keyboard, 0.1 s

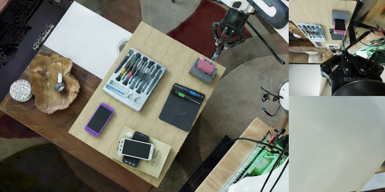R 274 1150 453, -33 70 -63, 88 -1 -48, 11. Camera 1643, 0 97 24, 100 0 0

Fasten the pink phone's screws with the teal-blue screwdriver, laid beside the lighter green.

> x10
